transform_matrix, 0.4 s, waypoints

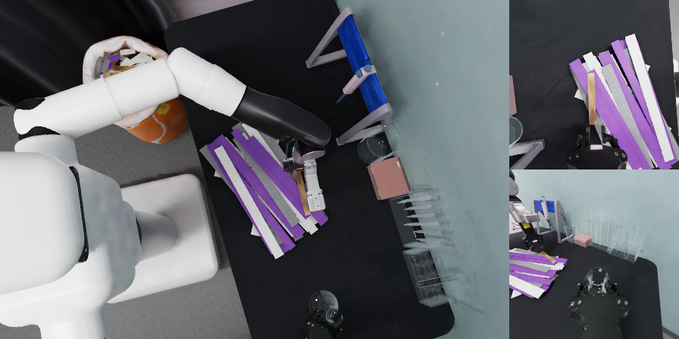R 488 -333 139, 78 57 -26, 59 -81 0, 39. L 515 77 65, -3 -11 -99, -100 4 2, 27. Camera 347 -67 1154, 4 16 -99, 97 -24 0
right matrix: 0.211 0.587 0.782 0.488 0.149 -0.810 0.567 -0.333 0.966 -0.003 -0.259 0.139; gripper: 0.039
left matrix: -0.038 -0.999 -0.028 0.515 -0.993 0.041 -0.113 0.077 0.114 0.024 -0.993 0.065; gripper: 0.027

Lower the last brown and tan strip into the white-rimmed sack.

right matrix: 0.211 0.586 0.782 0.489 0.149 -0.810 0.567 -0.333 0.966 -0.003 -0.259 0.139; gripper: 0.000
left matrix: -0.037 -0.999 -0.026 0.522 -0.993 0.040 -0.112 0.073 0.113 0.022 -0.993 0.063
